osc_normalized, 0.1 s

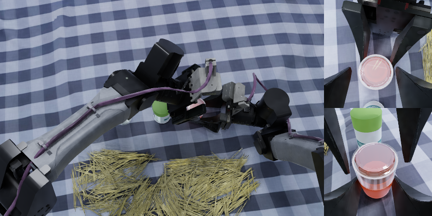R 417 -57 28, 9 99 -4, 100 -9 -1, 44. L 421 -52 71, 10 -79 -61, -99 -13 1, 68. Camera 155 12 757, 34 3 -94, 7 -100 -1

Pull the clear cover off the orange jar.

[0.000, 0.000, 0.000, 0.000, 0.000, 0.000, 0.13, 0.003, -0.003, 0.003, 0.004, 0.000, -0.006, -0.42]
